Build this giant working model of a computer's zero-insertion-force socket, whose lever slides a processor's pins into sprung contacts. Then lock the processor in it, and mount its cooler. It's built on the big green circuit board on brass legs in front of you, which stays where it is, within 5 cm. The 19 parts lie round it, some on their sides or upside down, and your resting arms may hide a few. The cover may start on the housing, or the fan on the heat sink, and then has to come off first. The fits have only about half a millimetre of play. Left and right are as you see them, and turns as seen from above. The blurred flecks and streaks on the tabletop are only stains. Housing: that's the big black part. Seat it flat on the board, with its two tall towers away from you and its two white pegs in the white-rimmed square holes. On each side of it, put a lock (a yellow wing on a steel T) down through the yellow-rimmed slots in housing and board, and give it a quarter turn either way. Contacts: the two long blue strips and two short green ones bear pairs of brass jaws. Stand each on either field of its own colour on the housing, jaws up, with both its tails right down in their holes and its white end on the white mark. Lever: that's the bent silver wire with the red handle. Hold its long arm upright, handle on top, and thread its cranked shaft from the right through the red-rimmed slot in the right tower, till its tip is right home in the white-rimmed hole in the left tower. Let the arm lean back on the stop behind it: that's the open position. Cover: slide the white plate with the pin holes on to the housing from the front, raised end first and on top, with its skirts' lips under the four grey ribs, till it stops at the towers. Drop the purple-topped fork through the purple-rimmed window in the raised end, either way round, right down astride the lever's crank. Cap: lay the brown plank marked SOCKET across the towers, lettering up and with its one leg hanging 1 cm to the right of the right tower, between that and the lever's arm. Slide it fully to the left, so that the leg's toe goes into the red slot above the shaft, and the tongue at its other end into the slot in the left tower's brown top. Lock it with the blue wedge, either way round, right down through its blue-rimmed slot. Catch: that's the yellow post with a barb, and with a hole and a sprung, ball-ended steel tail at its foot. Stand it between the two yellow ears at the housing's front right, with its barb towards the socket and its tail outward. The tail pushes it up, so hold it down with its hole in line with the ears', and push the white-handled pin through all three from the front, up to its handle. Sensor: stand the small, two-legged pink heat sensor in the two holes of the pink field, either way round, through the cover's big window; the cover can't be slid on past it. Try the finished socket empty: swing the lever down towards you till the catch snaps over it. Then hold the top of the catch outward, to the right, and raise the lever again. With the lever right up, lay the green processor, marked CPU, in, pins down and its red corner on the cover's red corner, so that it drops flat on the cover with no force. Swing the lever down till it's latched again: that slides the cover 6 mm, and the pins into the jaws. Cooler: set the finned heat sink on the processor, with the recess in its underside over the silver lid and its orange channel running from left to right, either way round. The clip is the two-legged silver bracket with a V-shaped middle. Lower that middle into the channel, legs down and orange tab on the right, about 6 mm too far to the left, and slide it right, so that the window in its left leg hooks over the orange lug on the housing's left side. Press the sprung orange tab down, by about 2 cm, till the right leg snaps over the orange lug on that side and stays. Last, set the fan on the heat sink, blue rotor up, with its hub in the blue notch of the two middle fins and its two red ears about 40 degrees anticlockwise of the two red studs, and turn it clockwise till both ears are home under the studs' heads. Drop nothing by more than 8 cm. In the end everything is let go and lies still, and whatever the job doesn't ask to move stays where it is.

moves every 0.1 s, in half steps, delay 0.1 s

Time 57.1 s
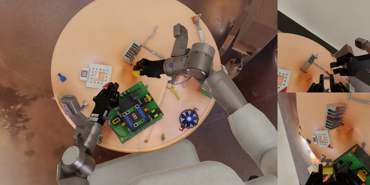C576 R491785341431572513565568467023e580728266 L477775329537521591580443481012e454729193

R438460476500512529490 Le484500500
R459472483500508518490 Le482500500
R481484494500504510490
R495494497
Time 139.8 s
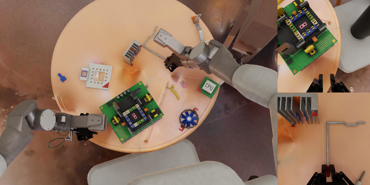C576 R521825363461589524556501583011e580707302 L460803295550586498495500400016e398692241

R502502500500500500490
R502502498500500500490
hold
R502496498 L505482507500498502500
R502490498 L507464516497494503500
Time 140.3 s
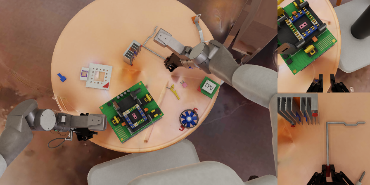C576 R521825362461589524555502583011e580707302 L460803295550587498495500400016e398692241

R504482501 L510440529495490503500
R503476505 L509430535495486503500
R501466506 L515436551495482505500
R501460506 L520446560492478507500
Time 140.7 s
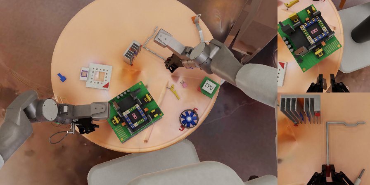C576 R521822361461589524555502584011e584706302 L462792301548588498504496400016e397689243

R494462525512506513490 L527468572490474508500
R488464544522510523490 L530486576490472510500
R484464544531516536490 L528496578488470510500
R478458542538520543490 L527496580488470510500e554524553
